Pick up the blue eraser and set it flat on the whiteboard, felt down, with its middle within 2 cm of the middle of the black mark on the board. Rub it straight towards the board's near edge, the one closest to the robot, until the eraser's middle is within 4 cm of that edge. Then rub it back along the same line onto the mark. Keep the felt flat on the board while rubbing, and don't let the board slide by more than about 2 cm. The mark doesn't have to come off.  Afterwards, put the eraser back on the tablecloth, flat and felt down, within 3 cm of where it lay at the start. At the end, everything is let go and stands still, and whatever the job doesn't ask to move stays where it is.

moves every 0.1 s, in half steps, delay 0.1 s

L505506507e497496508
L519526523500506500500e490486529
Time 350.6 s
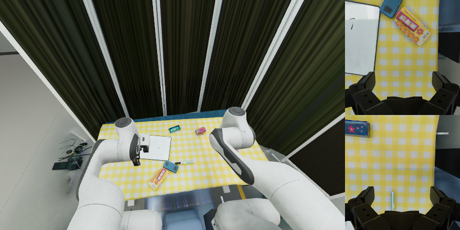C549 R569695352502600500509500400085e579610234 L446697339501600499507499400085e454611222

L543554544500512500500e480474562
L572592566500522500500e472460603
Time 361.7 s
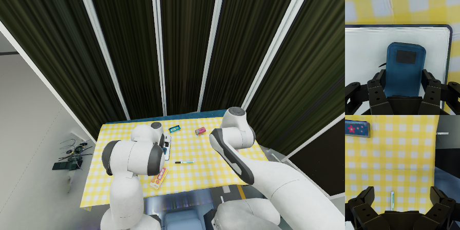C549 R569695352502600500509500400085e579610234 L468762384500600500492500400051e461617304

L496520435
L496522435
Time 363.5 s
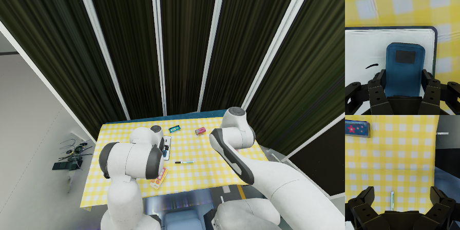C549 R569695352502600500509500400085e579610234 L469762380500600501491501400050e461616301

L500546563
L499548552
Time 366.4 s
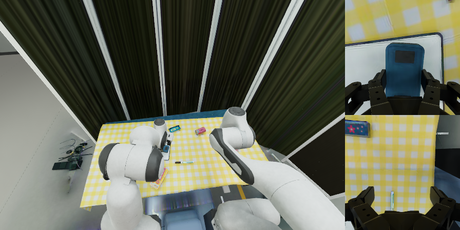C549 R569695352502600500509500400085e579610234 L475754384499600500477500403050e462614298

L539494430500524498490
L541496433502524498490
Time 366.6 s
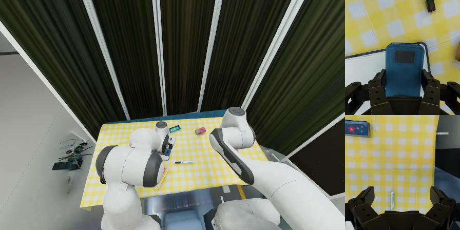C549 R569695352502600500509500400085e579610234 L478753378499600499472499404050e462612294

L546496427504528499490
L537496444504522497490
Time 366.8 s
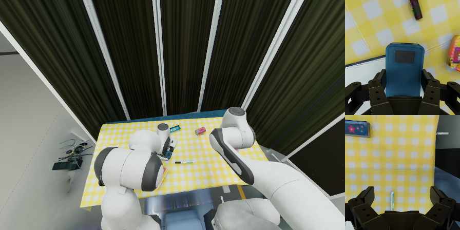C549 R569695352502600500509500400085e579610234 L481753372499600498466497406050e462611291

L542494443506522497490
L542492439506524497490
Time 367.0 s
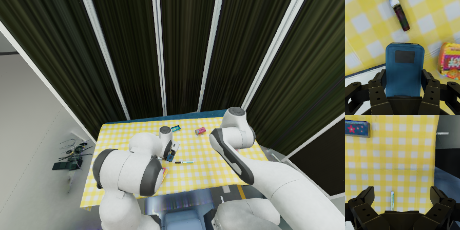C549 R569695352502600500509500400085e579610234 L484753367499600497461497408050e462609289

L545492435506526497490
L539492447504522497490
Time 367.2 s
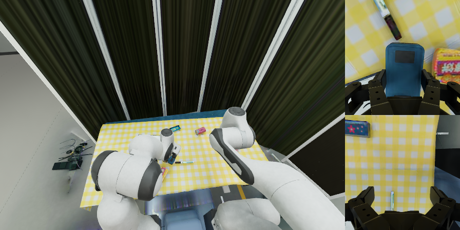C549 R569695352502600500509500400085e579610234 L486753362499600497456497410050e462608286

L536494454504522497490
L529498465506522497490
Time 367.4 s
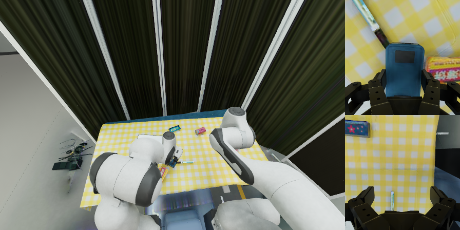C549 R569695352502600500509500400085e579610234 L489753357499600497451497413050e462607283

L526500471506522497490
L523500477506520497490
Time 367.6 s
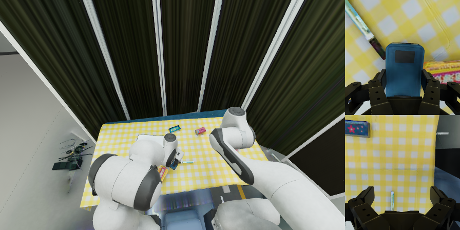C549 R569695352502600500509500400085e579610234 L491753354498600497447497415050e462607282

L522500483504516497490
L517498492504512497490
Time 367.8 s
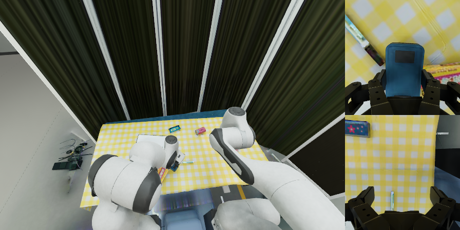C549 R569695352502600500509500400085e579610234 L492754351498600497443497418050e462607281

L517500496504508497490
L514504500506506497490
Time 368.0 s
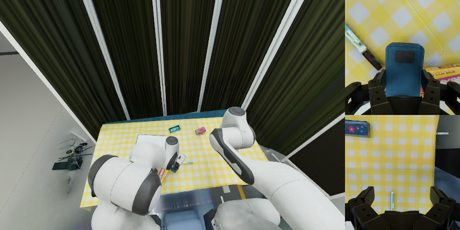C549 R569695352502600500509500400085e579610234 L493754349498600497442496419050e462607280

L516508500507504495490
L516512498506504497490
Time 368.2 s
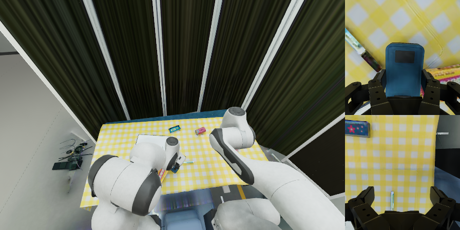C549 R569695352502600500509500400085e579610234 L493755349498600497441497419050e462606280

L516512500504502497490
L514508504
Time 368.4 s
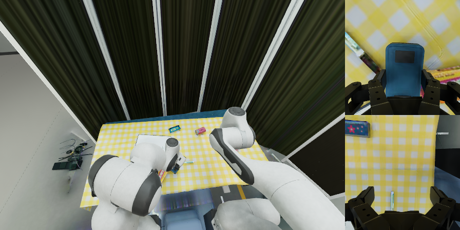C549 R569695352502600500509500400085e579610234 L494755348498600498440497420050e462606280

L513506510
L513504512504500497490
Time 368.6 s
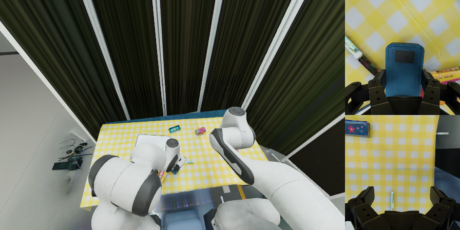C549 R569695352502600500509500400085e579610234 L494756347498600498440497420050e462606280

L515504512504500497490
L513504512504500497490
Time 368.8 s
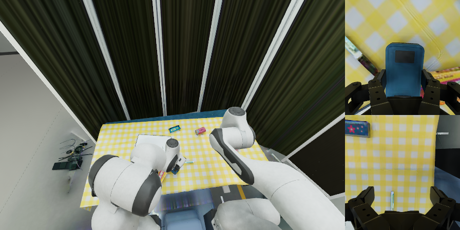C549 R569695352502600500509500400085e579610234 L494755347498600498440497420050e462607280

L511506509
L507506507
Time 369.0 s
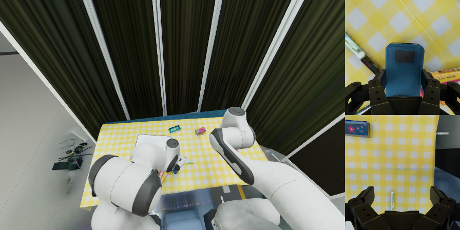C549 R569695352502600500509500400085e579610234 L495755348499600499439499420050e462607280

L503506504
L501504504
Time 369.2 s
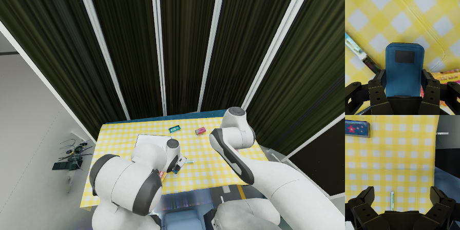C549 R569695352502600500509500400085e579610234 L495756348499600500439499421050e463607281

L501500504
L501498504
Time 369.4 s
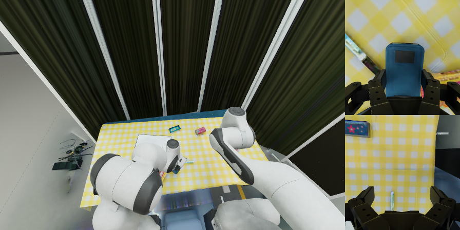C549 R569695352502600500509500400085e579610234 L495756348499600500439499421050e463607281

L501498504
L501498504
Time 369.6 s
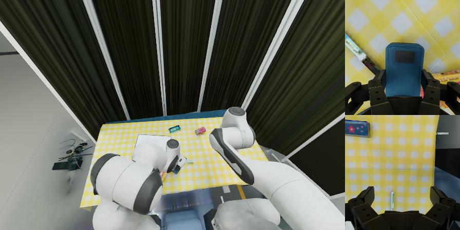C549 R569695352502600500509500400085e579610234 L495756348500600500440500420050e463607281

hold
hold
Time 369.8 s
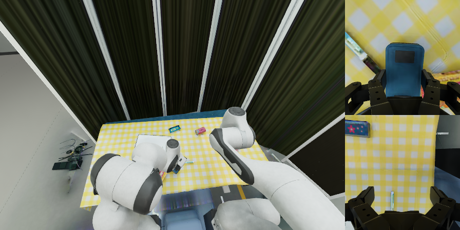C549 R569695352502600500509500400085e579610234 L495756349500600500440500420050e463607281

hold
hold
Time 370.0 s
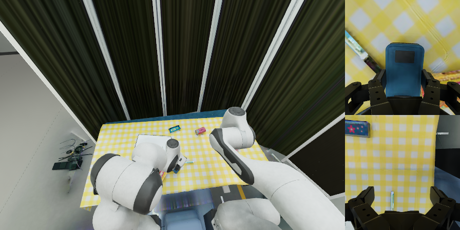C549 R569695352502600500509500400085e579610234 L495756349500600500440500420050e463607281

hold
L498514498
L499526496
L500534498
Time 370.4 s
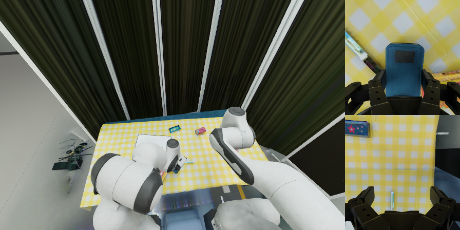C549 R569695352502600500509500400085e579610234 L495757348500600499440499420050e463607282

L500540500
L502534502
